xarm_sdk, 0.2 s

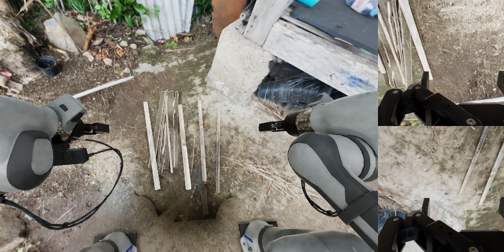R 384 -323 310, 37 7 -93, -2 100 7, 88. L 406 327 300, 35 -7 -93, 0 100 -8, 87. Camera 130 26 838, 47 -7 -88, -7 -100 4
right.set_servo_cartesian([383.7, -322.7, 309.9, 175.7, 21.8, 179.6])
right.set_gripper_position(850)
left.set_servo_cartesian([405.9, 326.7, 300.2, -175.3, 20.7, -178.2])
left.set_gripper_position(846)

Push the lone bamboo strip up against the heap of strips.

right.set_servo_cartesian([392.1, -311.7, 289.9, 174.4, 19.9, 179.1])
left.set_servo_cartesian([417.9, 315.3, 281.8, -173.9, 19.1, -178.2])
